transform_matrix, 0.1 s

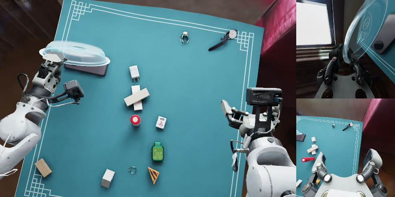R 454 -248 265, 79 12 -61, 14 -99 0, 121. L 510 300 191, 97 -16 -19, -21 -10 -97, 10. Camera 305 -8 948, 16 3 -99, 17 -99 0
right matrix: 0.600 0.145 0.787 0.454 0.086 -0.989 0.117 -0.248 0.796 -0.003 -0.606 0.265; gripper: 0.121
left matrix: -0.132 -0.210 0.969 0.510 -0.983 -0.101 -0.156 0.300 0.130 -0.972 -0.193 0.191; gripper: 0.010

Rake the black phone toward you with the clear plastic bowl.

left matrix: -0.147 -0.227 0.963 0.471 -0.978 -0.115 -0.177 0.308 0.150 -0.967 -0.205 0.187; gripper: 0.000
